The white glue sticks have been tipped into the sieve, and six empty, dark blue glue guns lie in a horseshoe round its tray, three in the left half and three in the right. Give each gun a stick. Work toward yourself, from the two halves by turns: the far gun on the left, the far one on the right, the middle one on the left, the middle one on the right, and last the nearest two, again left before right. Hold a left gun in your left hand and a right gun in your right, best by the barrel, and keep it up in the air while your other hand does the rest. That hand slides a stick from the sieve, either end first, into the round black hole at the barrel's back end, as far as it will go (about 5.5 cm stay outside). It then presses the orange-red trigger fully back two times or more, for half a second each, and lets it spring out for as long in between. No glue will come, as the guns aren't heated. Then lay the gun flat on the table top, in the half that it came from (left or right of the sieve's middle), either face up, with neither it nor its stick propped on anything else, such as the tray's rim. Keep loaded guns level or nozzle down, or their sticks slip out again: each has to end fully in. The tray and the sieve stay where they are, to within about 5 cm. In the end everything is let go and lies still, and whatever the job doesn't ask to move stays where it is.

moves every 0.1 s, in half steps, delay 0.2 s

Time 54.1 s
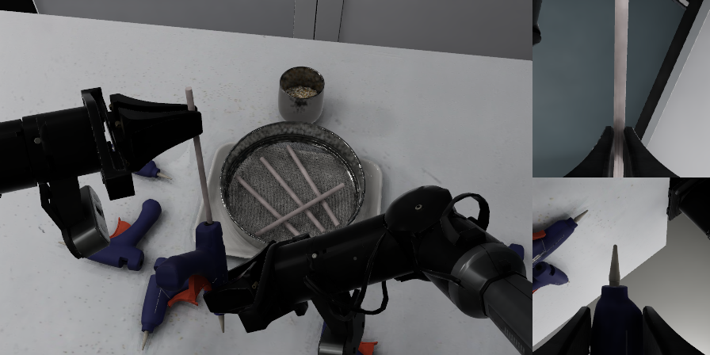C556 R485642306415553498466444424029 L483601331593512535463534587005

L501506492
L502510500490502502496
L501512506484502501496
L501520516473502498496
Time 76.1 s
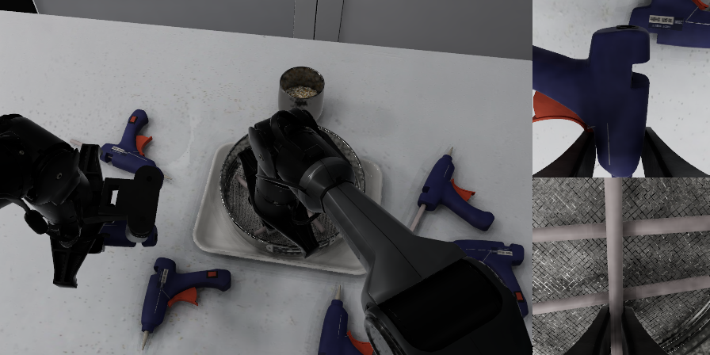C556 R503679348494599510553511416006 L454657333503597524504524403030

R502506498500500498495 L628468454505424432490
R501490496 L630470450498430427490
R503472493502500500495 L631472446494436424490
R507434491509500505495 L618478444491448431490
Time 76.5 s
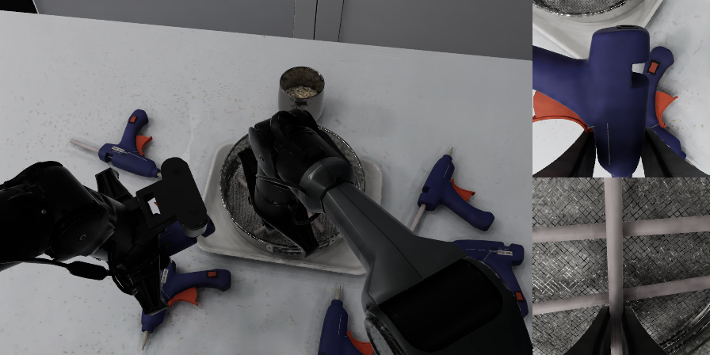C556 R503679348494599510553512416006 L475652325524591534551519416030

R508396489515500508495 L606480444485458436490
R521380515536476494495 L578486457488472451490
R535382539553452479495 L557490466490482463490
R543402554561432462495 L531494481496492478490
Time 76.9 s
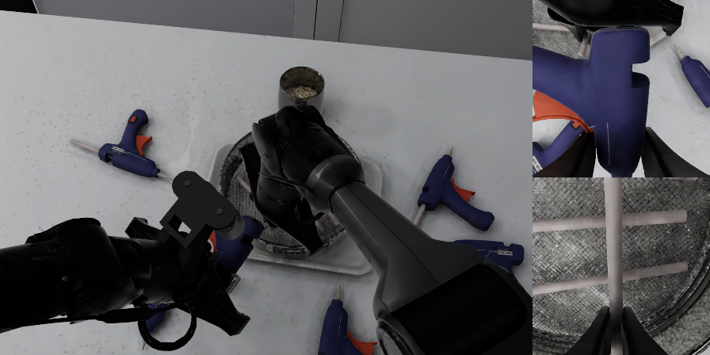C556 R504668346493598517555518418006 L492649316544581537574491433030

R540416556559424450495 L517498491500498490490
R527422554554422444495 L508500497
R518422550551420441495 L504500499
R510420547549420439495 L504500499
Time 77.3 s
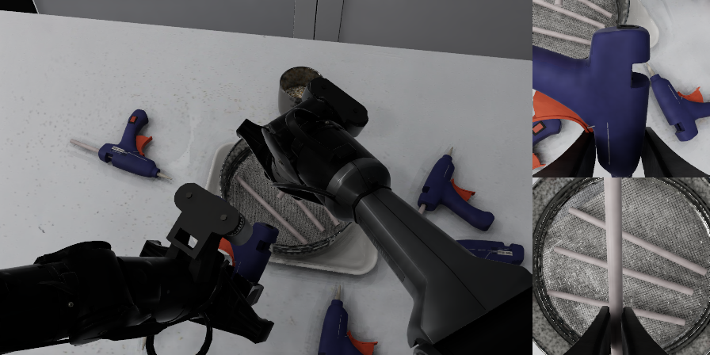C556 R511656356502589545585522453006 L495648314549579538576484437030

R503420544549418439495 L504500499
R496426539547416440495
R491432534545416442495
R492442528545414444495
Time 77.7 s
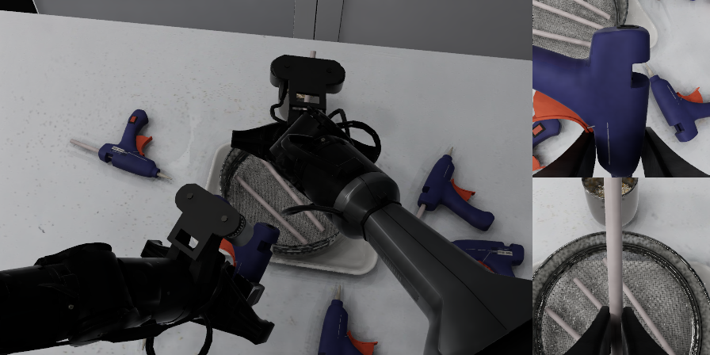C556 R513647363502575566600497500006 L496648314550578538575484436030

R497448521546414448495
R504452512551414453495
R509452505558416458495
R512438502564420459495
